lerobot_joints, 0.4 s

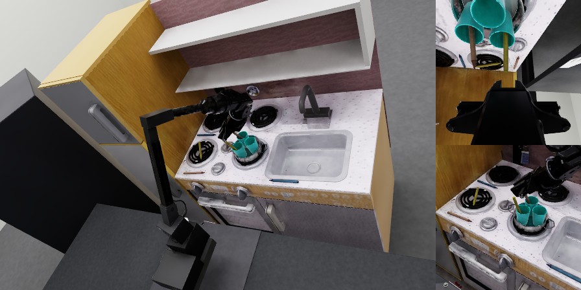R joints -15 28 7 44 83 46, 333 26 141, -15 72 -68, -98 -20 -1, 19. Camera -199 -510 749, 52 57 -64, 36 -82 -44
{"j1.pos": -14.7, "j2.pos": 28.2, "j3.pos": 7.1, "j4.pos": 43.8, "j5.pos": 82.9, "j6.pos": 45.7, "grip.pos": 33}

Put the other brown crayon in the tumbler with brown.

{"j1.pos": 4.3, "j2.pos": 23.5, "j3.pos": 27.5, "j4.pos": 56.8, "j5.pos": 58.2, "j6.pos": 45.8, "grip.pos": 41}
